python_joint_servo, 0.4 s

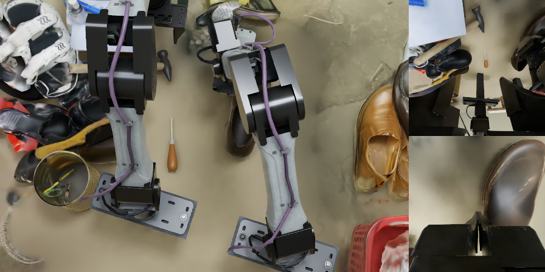R joints 33 138 75 -12 8 27, 348 65 44, 28 1 -96, 8 -100 1, 0. L joints 14 118 94 -67 0 3, 343 242 249, -1 0 -100, 21 -98 0, 87. Camera -82 -9 1239, 24 8 -97, 31 -95 0
right.servo_j([0.570, 2.411, 1.302, -0.214, 0.139, 0.480])
right.gripper.move(0.000)
left.servo_j([0.250, 2.068, 1.647, -1.164, -0.002, 0.046])
left.gripper.move(0.087)

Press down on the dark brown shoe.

right.servo_j([0.533, 2.438, 1.283, -0.208, 0.101, 0.421])
